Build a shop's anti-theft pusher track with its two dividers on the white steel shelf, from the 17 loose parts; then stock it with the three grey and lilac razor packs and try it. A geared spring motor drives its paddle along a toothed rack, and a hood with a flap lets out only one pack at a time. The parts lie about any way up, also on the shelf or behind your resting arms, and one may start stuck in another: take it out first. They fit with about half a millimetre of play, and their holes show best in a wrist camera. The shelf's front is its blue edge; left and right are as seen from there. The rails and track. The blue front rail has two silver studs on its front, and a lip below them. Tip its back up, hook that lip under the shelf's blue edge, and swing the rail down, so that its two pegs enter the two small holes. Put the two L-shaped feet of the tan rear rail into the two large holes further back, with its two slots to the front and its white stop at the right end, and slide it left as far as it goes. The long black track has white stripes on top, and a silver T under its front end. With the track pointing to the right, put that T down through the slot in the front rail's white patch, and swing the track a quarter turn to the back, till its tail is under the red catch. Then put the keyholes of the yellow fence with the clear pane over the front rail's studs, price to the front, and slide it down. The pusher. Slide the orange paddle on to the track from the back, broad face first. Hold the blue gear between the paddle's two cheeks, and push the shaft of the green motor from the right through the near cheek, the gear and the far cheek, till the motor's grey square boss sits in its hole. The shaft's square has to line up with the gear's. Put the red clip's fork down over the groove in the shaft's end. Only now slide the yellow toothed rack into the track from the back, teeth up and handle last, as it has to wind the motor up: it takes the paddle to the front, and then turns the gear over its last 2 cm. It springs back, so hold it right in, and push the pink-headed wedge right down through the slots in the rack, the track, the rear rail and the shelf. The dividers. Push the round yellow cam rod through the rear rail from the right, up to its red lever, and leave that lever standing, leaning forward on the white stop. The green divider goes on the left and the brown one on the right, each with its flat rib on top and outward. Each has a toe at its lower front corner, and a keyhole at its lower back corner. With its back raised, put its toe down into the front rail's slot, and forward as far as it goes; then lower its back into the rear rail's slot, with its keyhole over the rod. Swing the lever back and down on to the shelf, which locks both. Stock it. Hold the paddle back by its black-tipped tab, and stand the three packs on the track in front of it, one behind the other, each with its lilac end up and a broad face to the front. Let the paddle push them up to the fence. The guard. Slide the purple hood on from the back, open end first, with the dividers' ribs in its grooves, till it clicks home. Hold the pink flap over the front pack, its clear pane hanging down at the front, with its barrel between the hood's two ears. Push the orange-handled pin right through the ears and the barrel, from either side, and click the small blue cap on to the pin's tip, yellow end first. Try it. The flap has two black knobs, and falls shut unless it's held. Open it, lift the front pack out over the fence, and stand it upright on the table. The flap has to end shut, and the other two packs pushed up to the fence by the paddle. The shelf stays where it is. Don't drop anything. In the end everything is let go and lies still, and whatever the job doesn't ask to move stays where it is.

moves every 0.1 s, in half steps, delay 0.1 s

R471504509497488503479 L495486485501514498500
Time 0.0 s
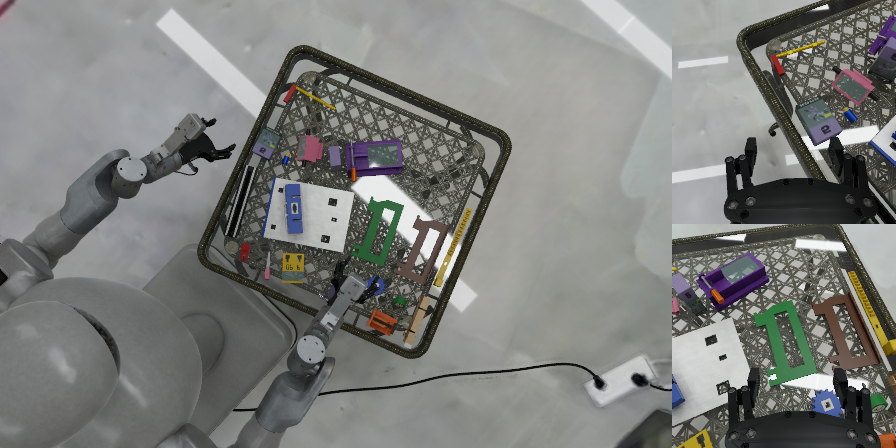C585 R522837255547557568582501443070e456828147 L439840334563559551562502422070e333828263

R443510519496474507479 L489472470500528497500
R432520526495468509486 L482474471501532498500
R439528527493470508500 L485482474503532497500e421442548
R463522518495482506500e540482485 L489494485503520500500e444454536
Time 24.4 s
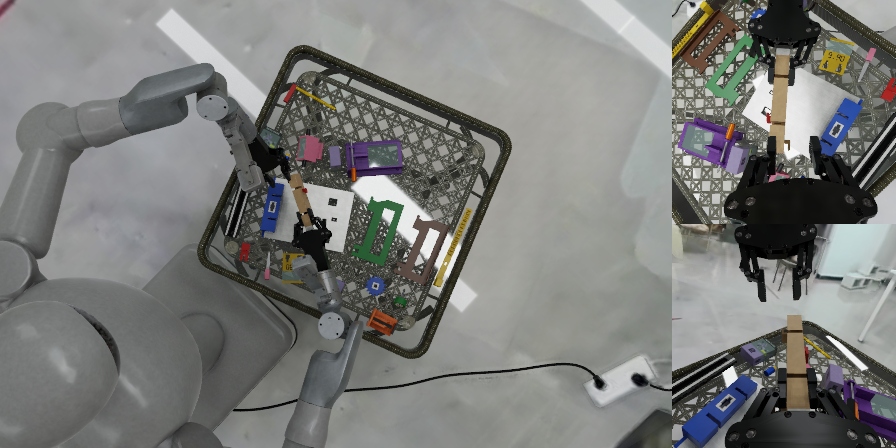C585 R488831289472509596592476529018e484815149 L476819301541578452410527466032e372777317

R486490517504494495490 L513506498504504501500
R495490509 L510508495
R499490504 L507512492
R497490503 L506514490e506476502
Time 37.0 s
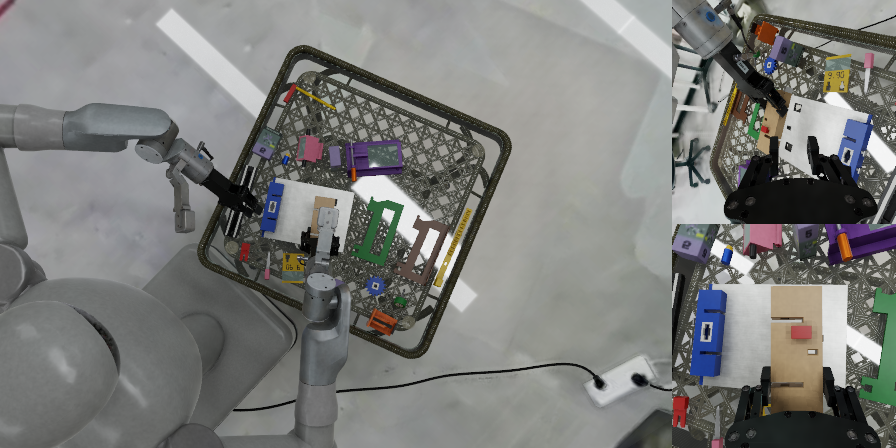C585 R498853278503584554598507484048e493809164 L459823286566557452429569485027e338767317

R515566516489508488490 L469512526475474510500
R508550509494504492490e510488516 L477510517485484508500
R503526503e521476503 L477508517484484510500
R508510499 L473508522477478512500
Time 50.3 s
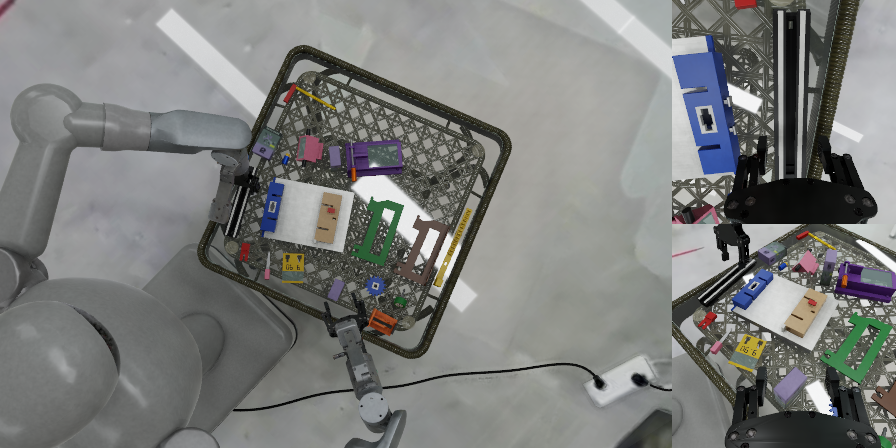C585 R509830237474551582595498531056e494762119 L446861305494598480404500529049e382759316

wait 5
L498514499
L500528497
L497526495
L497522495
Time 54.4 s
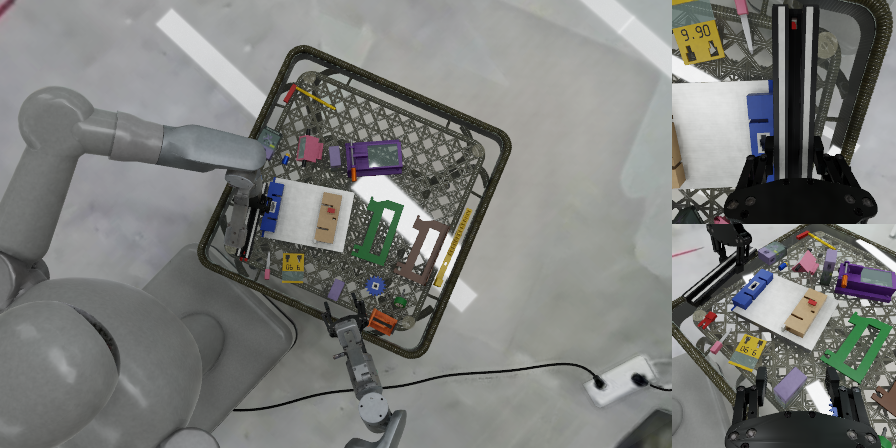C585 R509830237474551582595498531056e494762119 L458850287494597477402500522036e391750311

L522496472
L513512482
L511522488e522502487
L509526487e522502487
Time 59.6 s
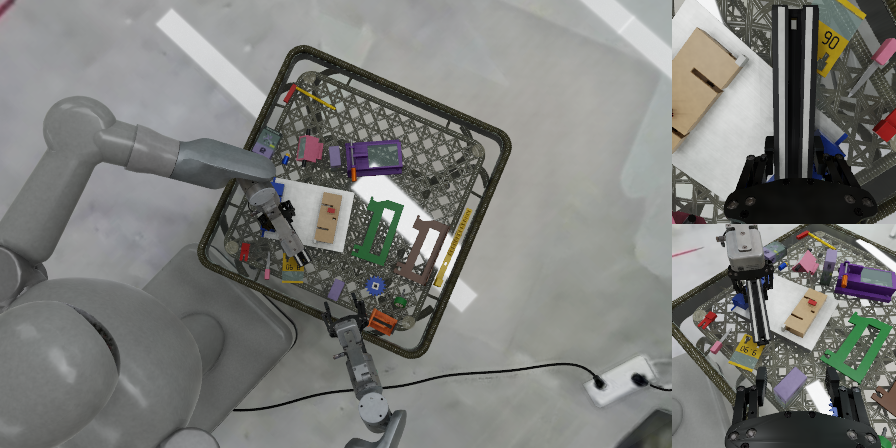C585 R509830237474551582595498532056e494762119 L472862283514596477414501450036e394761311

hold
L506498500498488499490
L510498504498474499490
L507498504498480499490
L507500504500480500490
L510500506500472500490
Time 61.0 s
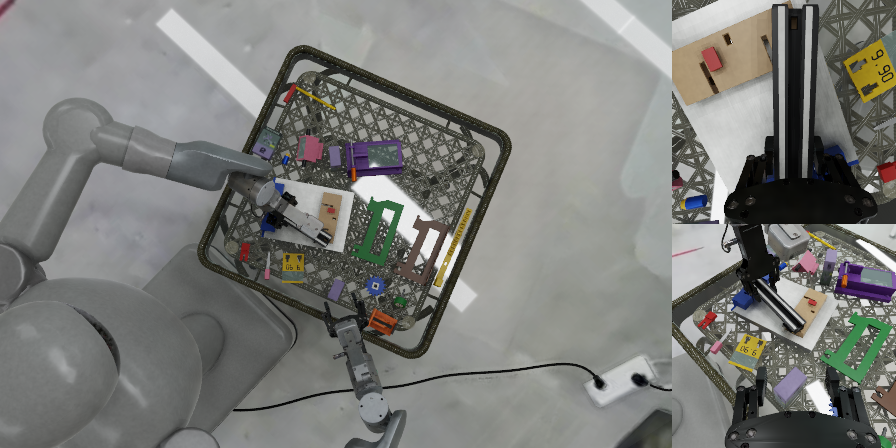C585 R509830237474551582595498532056e494762119 L476862287523596486447500415036e390769312

L508500509501472498490
L506500505501480498490
L506500505500480500490
L506500511500472503490e503514497
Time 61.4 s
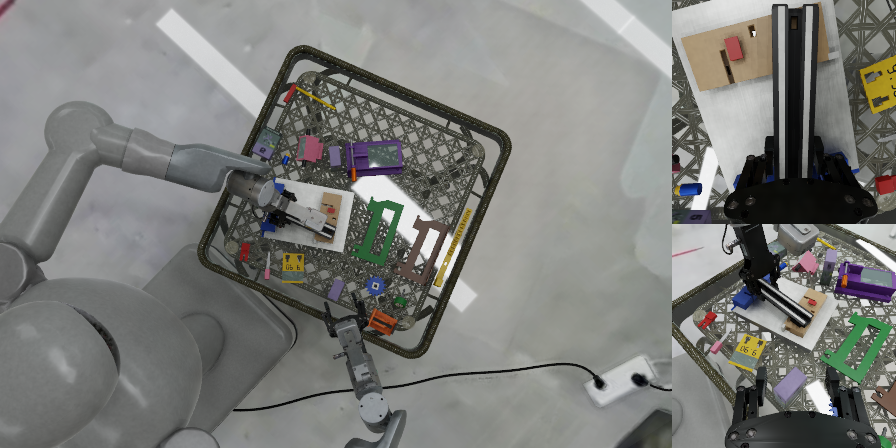C585 R509830237474551582595498532056e494762119 L477862289524597491460501408036e389773312

L505500507500482500490e504496498
L500500500500500500490
L500500500500500500490
hold
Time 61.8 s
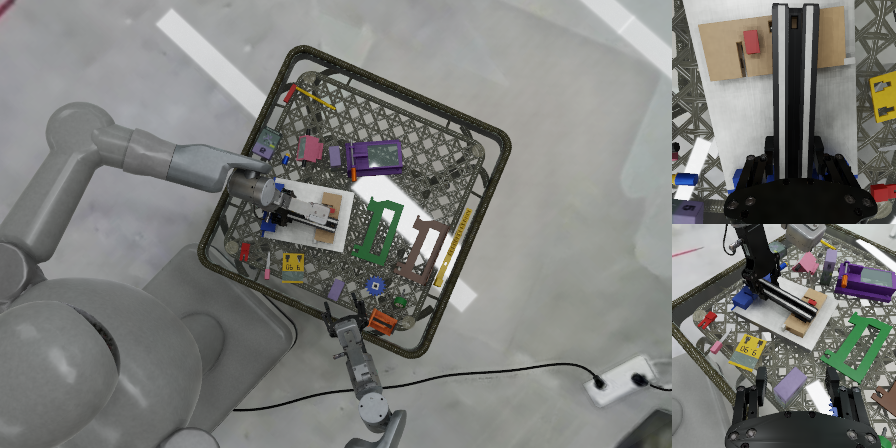C585 R509830237474551582595498532056e494762119 L477862290524597492469500405036e389773312

hold
hold
hold
L502500507500486500490
L502502513502472501490
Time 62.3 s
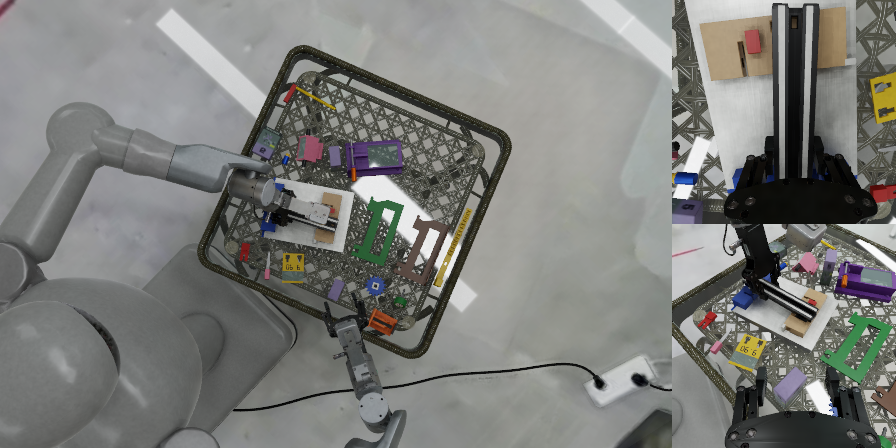C585 R509830237474551582595498532056e494762119 L478862290524597493472501404036e389774312

L502502510502480501490
L502502501499494502490e506486500
Le506478502
L502500504
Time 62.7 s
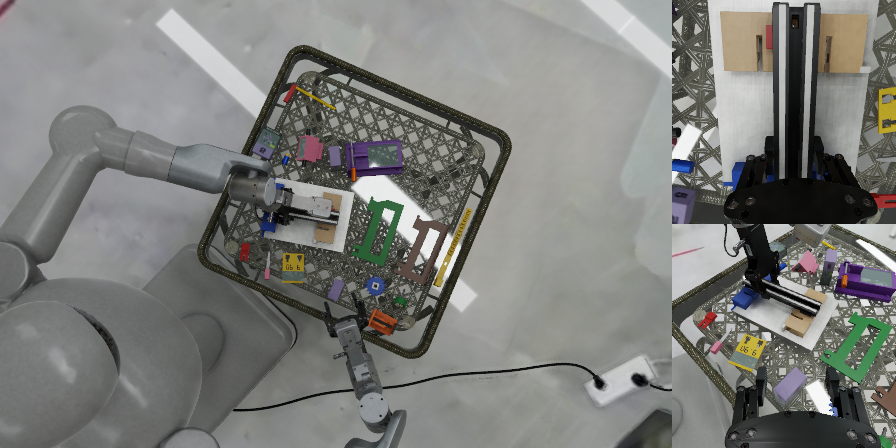C585 R509830237474551582595498532056e494762119 L478862291524597496482500402036e389776312

hold
hold
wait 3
R494500500501486493511 L502500504501498498514
R489500501500472484511 L502500504501498498509
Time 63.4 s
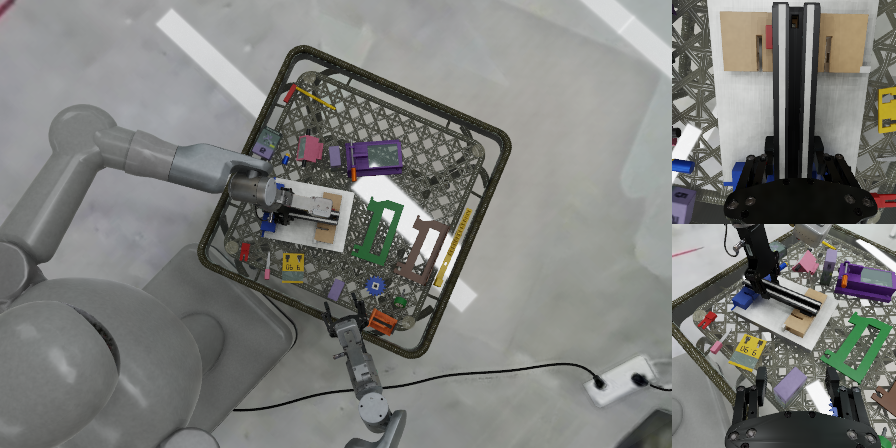C585 R508830236472552581594496535060e494763119 L478862291524597496482500402036e390775312

R486502509504468480507 L502500504501500498508
R487504512504468480500 Le509464502
R485510514503466481500 L496488502e507452504
R487508515504466480500 L494472510
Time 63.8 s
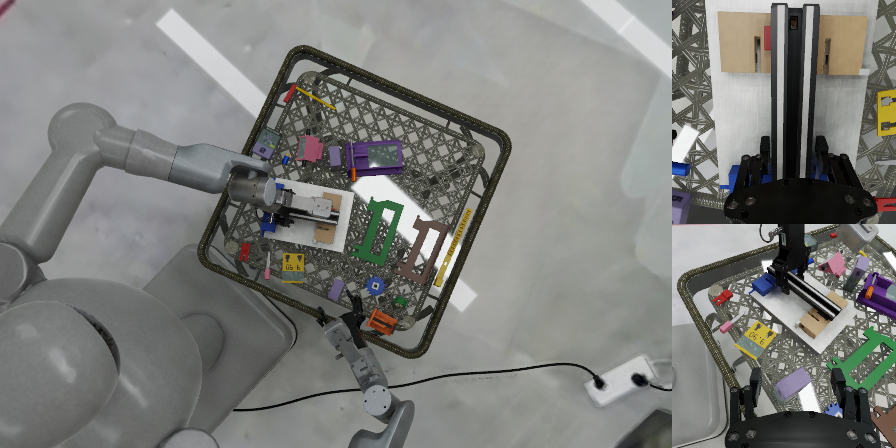C585 R505832237461556573581483556066e497766123 L478862291524597496483500401044e390772312

R486510517506466481500 L491450508
R487510515504466483500 L483436507
R487510515503470484500 L474434515498502487500e446442525
R488508514503474484500 L459444523494504476500e410446533
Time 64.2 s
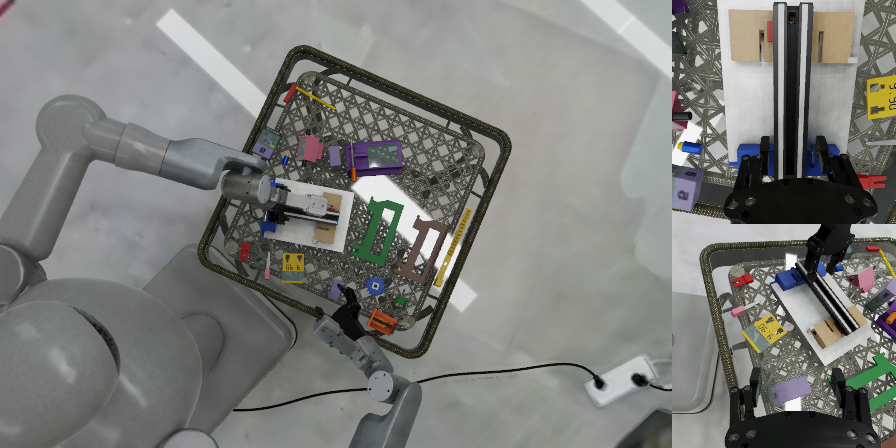C585 R503835239453559565565474571066e500769129 L475853291526597495482500402044e386766314

R491506511503478487500 L450456530497504479500
R489508512503476487500 L447462528496504478500
R488510514503472484500 L442464524492506472500
R489506512503478487500 L451476523494504479500
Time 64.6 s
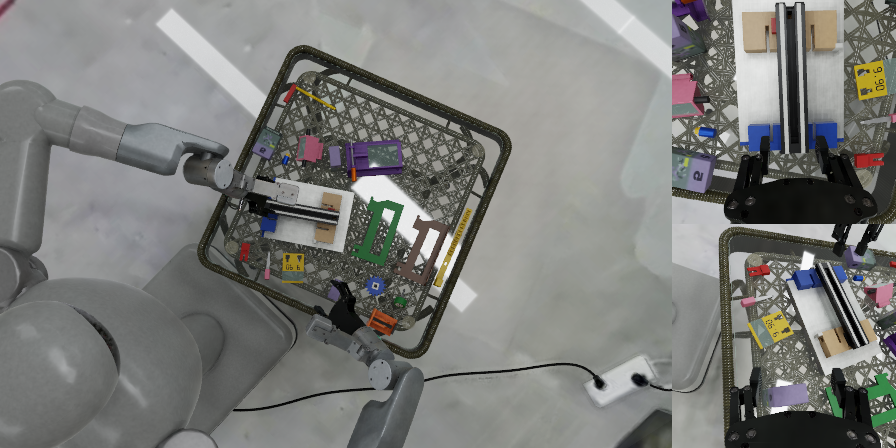C585 R501837241448563557548467581066e503772133 L466844295542590490477500403044e367759319

R491506511503478487500 L449476522493504478500
R489512509503474484500 L443470522492506472500
R489508512502480489500 L449480525493502481500
R489508512502478489500 L450480520492502479500
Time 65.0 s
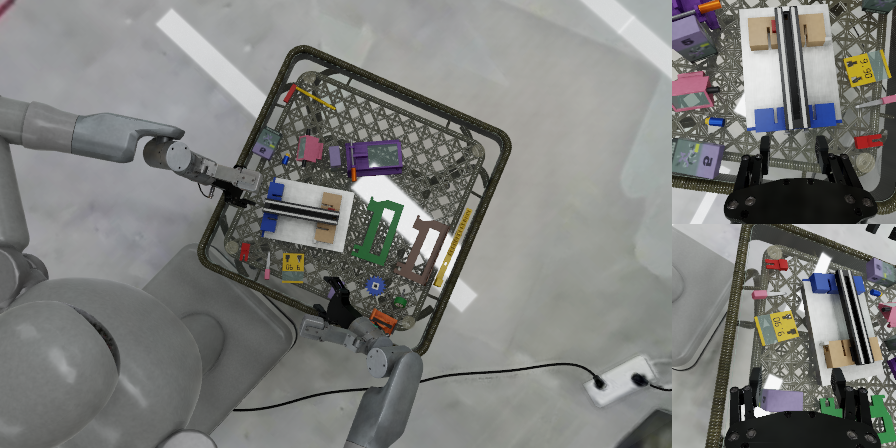C585 R499839242446568550531462587066e505774138 L456839299556581484473499404044e345760319

R488512511503472484500 L443472522492506472500
R488508511502478489500 L451482523494502479500
R489508509502478489500 L452482522494500479500
R489514509503474484500 L445476521492506472500
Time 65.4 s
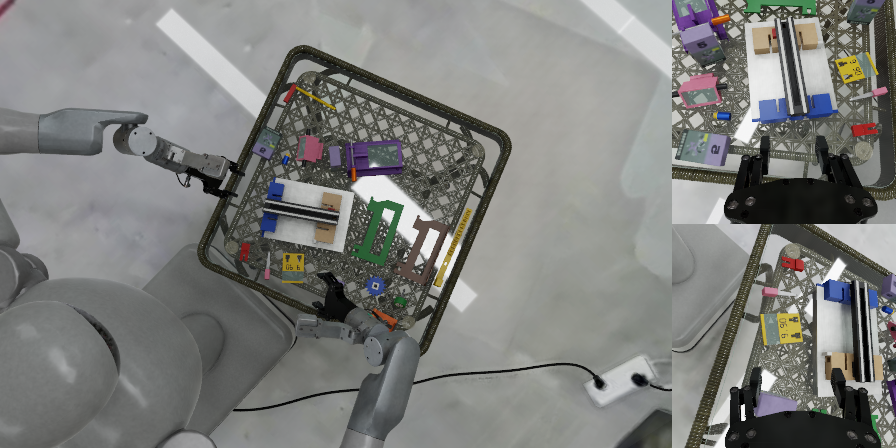C585 R496842244445573540511458590066e507776144 L447834303570567477468500405044e326761313

R488510511502480489500 L450486520493502481500
R488510511501478487500 L451488526493500481500
R489514509500472484500 L443478522490506472500
R488508511502478489500 L451490526493502481500
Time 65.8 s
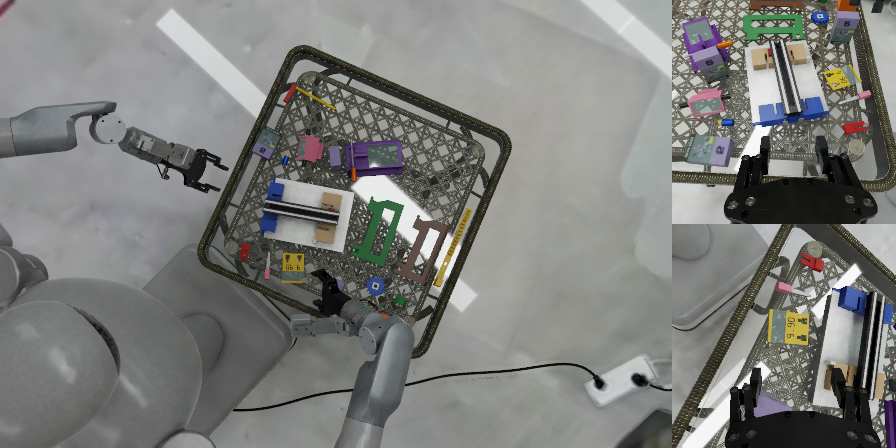C585 R494845245446578531491457590066e508776149 L436829306580551469464501407044e316763306

R488510511502478489500e509488529 L477502514
R486514509503470484500e511486536 L494502500
R485514514504464480500
R486514517504466480500
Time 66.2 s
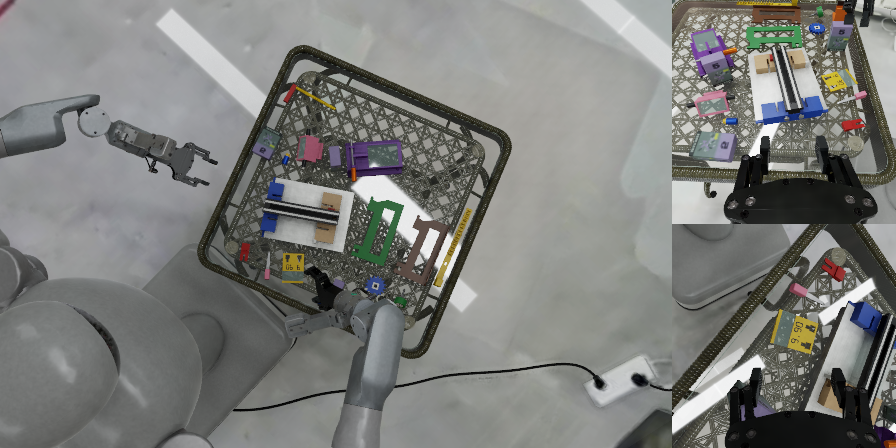C585 R492847246449582524473458587066e510776155 L434829308582549469464501407044e312764304

R483516514503466481500
R481516513503464481500
R480516514503464481500e507484543
R480516514501464480500e506480545
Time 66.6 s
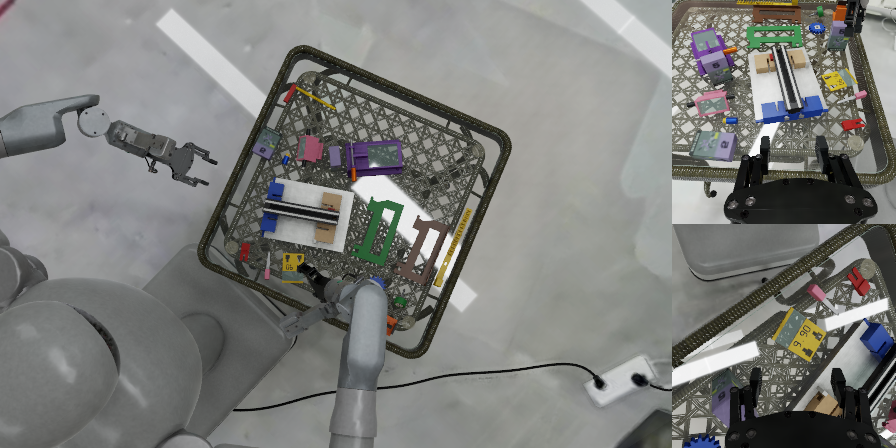C585 R489852249457589513445462574066e511776163 L434829308582549470465501407044e312764303

R484514512501464480500
R481514515503464481500
R480516514503466481500
R478516513503464481500e500488540
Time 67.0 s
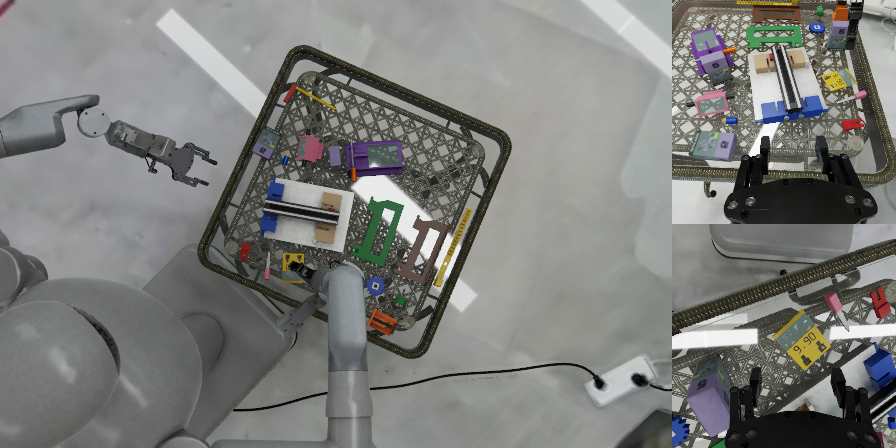C585 R487855252468595505424471558066e511775171 L434829308582549470464501407044e312764303

R480518511503464481500e500484543
R483514514501464480500
R481514513503464481500
R480516514503464481500
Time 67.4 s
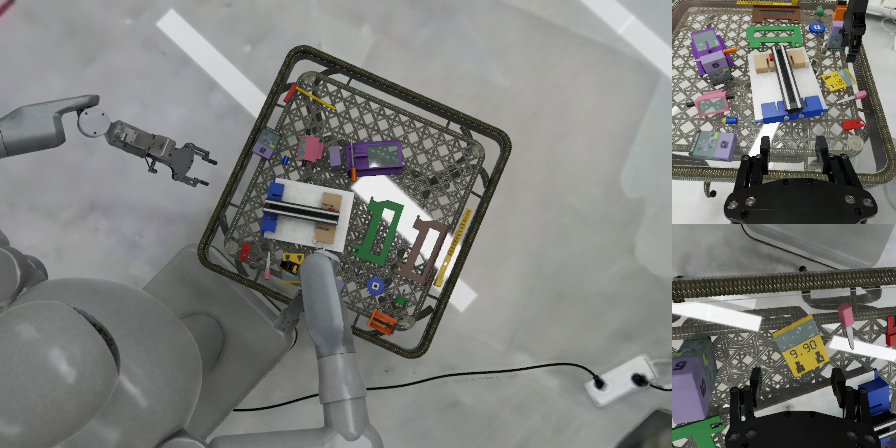C585 R484858254482598501408483536066e511773178 L434829308582549470464501407044e312764303

R480518511500468484500e494494537
R481514510501472487500e495488536
R488508508501476487500
R490504505501486493500
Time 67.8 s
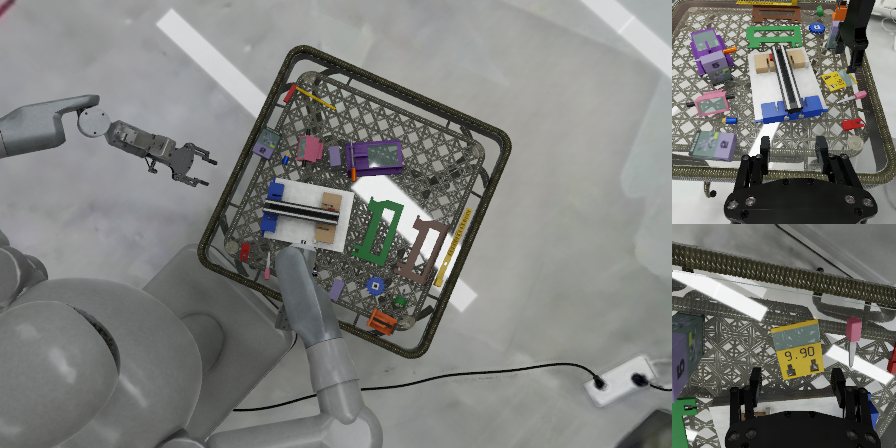C585 R481861255491600499402491520066e510773183 L434829308582549470464501407044e312764303

R490506505501488493500
R492508506502484491500e499486520
R488510505501480490500e496482526
R492506506501482490500
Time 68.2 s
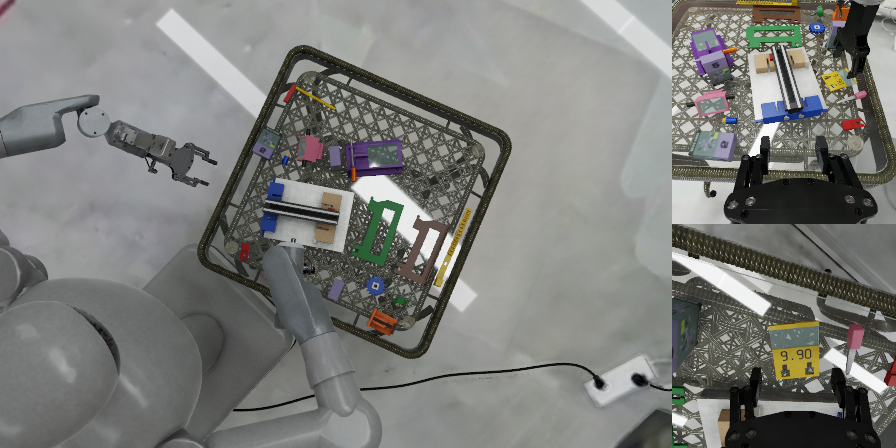C585 R480863256498600499400498508066e509772187 L434829308582549470464501407044e312764303

R493502505501490496500
R494500500
hold
hold
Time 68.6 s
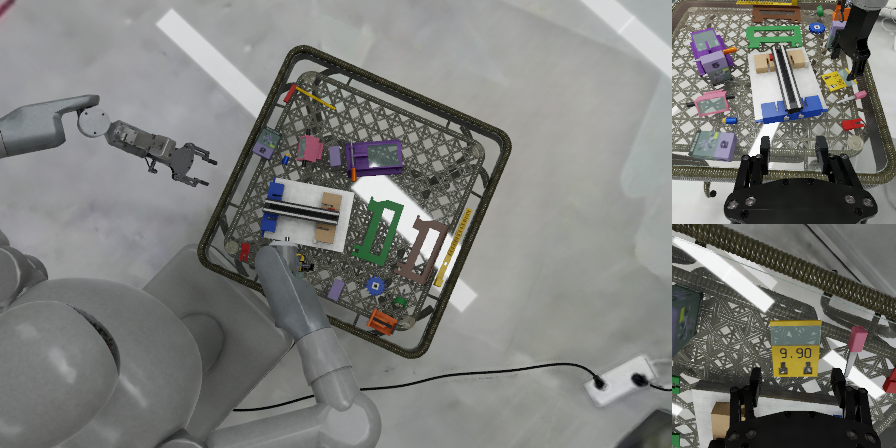C585 R479863257500600500400500504066e508772189 L434829308582549470464501407044e312764303

hold
R498518499
R498532499498496499500
R497526497
R497520500e498488514
R500520500e498482514
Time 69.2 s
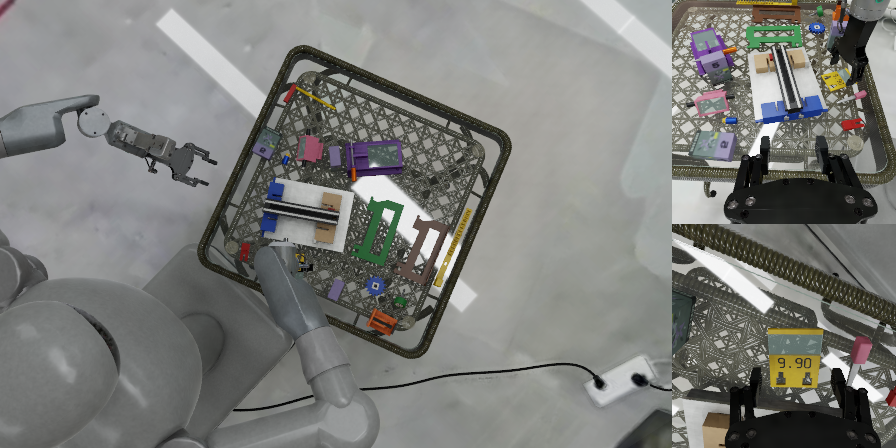C585 R478869256499600499400499502066e508774190 L434829308582549470464501407044e312764303

R507514504
R505512504
R503514503
R500516500e497486513
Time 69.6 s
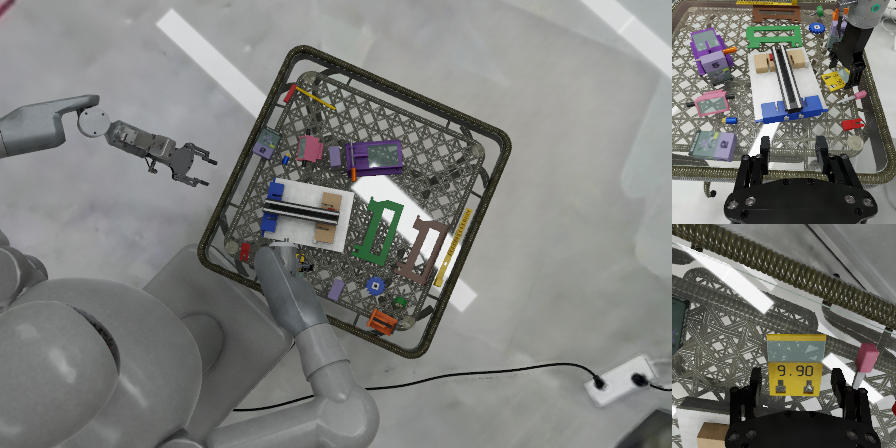C585 R479871257500600499400500502066e508772191 L434829308582549470464501407044e312764303

R500512500e497478516
R507506504
R506508505
R502506504500500500460
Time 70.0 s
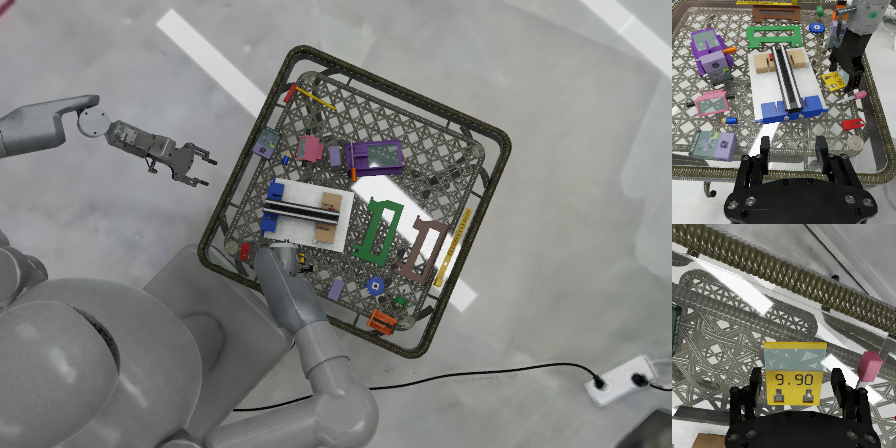C585 R479874257500600499400500502066e507770193 L434829308582549470464501407044e312764303

R500504503500500500460e499492507
R502502501500500500460e499490504
R502502501500502500460
R500502500500502500460
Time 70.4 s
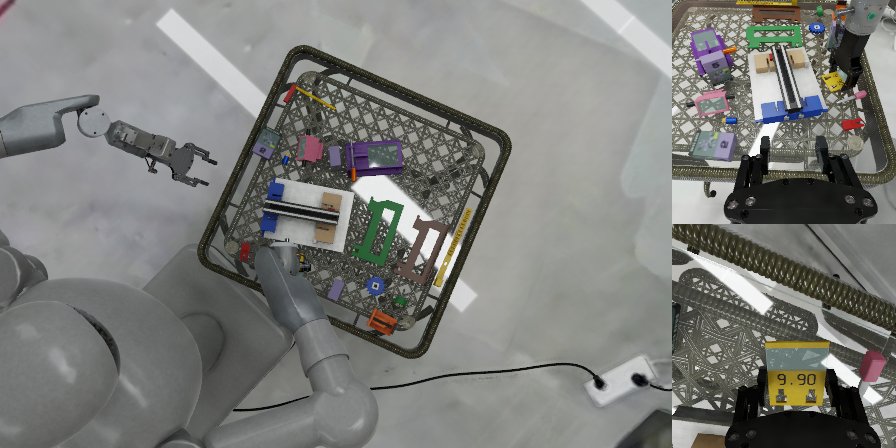C585 R479874257500600499400500502054e507770194 L434829308582549470464501407044e312764303

R500502500500502500460
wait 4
R502472501502504501490
R502442504505506504490
R506448508506504502490
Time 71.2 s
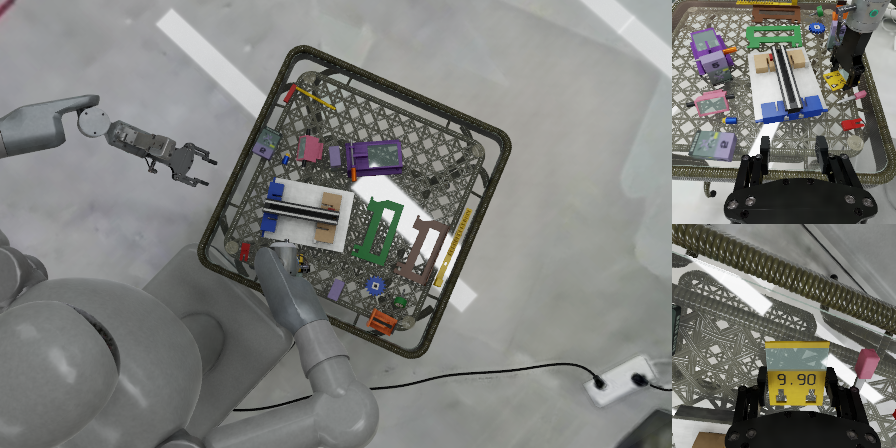C585 R478869257498600500400498504054e508768192 L434829308582549470464501407044e312764303

R508456512512512508490
R504454517515522516490e514470459
R510450522520528520490e515472449
R513454522521528518490
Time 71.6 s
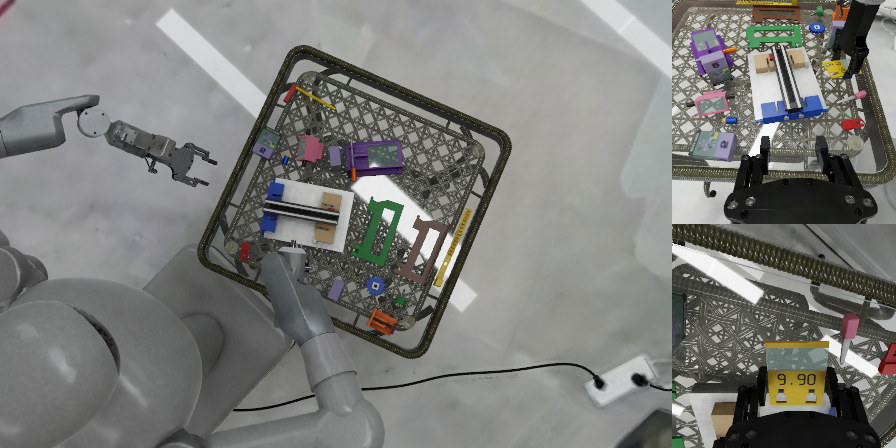C585 R479862259491599509401490514054e510763186 L434829308582549470464501407044e312764303

R510458519521528518490
R506460521520528520490
R506462521520528520490
R507464519520526520490
